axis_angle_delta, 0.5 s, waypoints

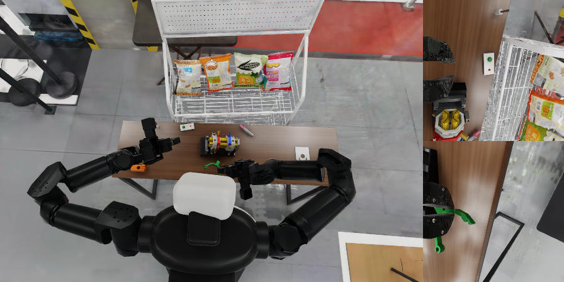R 325 -45 63, 25 48 -84, -42 83 36, 7. L 424 175 185, 50 -27 -82, 6 -94 35, 20. Camera 4 -26 1327, 35 2 -94, 5 -100 -1

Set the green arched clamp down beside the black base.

right position: 0.5 5.1 -0.7; rotation: -0.71 -0.26 0.65 20.2; gripper: 0.0
left gripper: 2.0
